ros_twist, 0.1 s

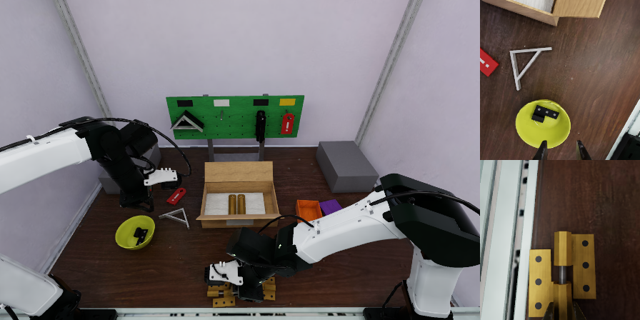R 78 19 21, -5 51 -86, 100 5 -3, 15. L 228 243 188, 8 -16 -98, -95 -32 -2, 24. Camera -162 2 664, 77 0 -63, 0 -100 0

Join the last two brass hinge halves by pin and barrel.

right_twist: {linear: {x: -0.001, y: 0.029, z: -0.002}, angular: {x: 0.00, y: 0.00, z: 0.00}}
right_gripper: {position: 0.000}
left_twist: {linear: {x: 0.000, y: 0.000, z: 0.000}, angular: {x: 0.00, y: 0.00, z: 0.00}}
left_gripper: {position: 0.024}
